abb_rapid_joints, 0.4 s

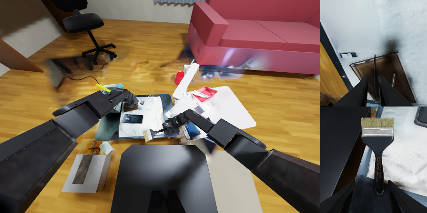R joints -22 17 50 -67 13 64 5, 392 -16 47, -20 61 -76, 95 30 -1, 53. L joints 43 -22 -61 43 -28 -48 -8, 620 245 41, 26 -5 -96, -94 21 -27, 17. Torso joints 220. Base. Camera 218 26 698, 50 0 -87, 0 -100 0
T_ROB_R: MoveAbsJ [-21.9,16.9,50.5,-67.2,12.8,64.0,4.7], vmax, fine, tool0;
T_ROB_R: g_MoveTo 52.6;
T_ROB_L: MoveAbsJ [42.8,-21.9,-61.5,42.6,-28.1,-47.8,-7.7], vmax, fine, tool0;
T_ROB_L: g_MoveTo 16.7;
Set_torso [220.0];
Set_base [0.0,0.0,0.0];

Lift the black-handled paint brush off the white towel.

T_ROB_R: g_MoveTo 53.3;
T_ROB_L: MoveAbsJ [42.8,-23.2,-60.4,46.0,-26.8,-49.9,-9.8], vmax, fine, tool0;
T_ROB_L: g_MoveTo 18.1;
